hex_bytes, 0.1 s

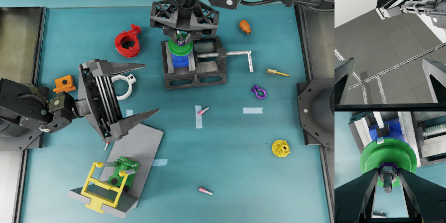R 26 533 317, -3 100 -1, 99 2 -16, 22. L -45 386 131, 95 -25 20, -28 -33 90, 77. Camera 673, -2 97 23, 100 2 0

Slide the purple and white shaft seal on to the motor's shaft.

8057FD800800800800837800800800800800800000
